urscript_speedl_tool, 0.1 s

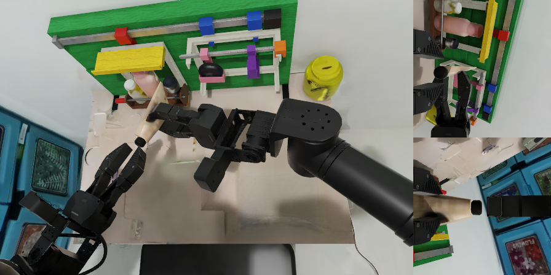R -237 576 254, -90 30 32, -17 -92 36, 33. L -280 549 170, 41 26 87, 90 -29 -33, 39. Camera 829, -20 93 32, 98 21 0

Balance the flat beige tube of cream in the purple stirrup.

speedl(in_tool([0.000, 0.000, 0.000, 0.00, 0.00, 0.00]), a=5) # right
rq_move(255) # right
speedl(in_tool([-0.011, 0.007, 0.101, 0.00, 0.00, 0.00]), a=5) # left
rq_move(163) # left
